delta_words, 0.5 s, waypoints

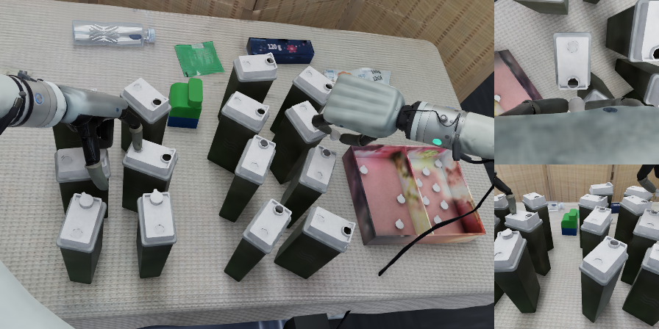R 311 610 453, -2 100 1, -94 -2 35, 16, tips -12 99 115, -29 114 142, -31 81 89, -41 86 70, -56 84 59. L -35 633 359, 51 72 -48, 35 34 87, 94, tips -11 71 140, -2 152 148, 13 80 96, 28 85 79, 41 88 64. Camera 853, 21 83 51, 97 -25 0

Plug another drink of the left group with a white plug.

R left 179 up 17 near 43 ccw 20 tipright 1 close 16t500500500i500500500 L left 2 down 3 near 2 tipleft 1 open 1i500500500l500500500
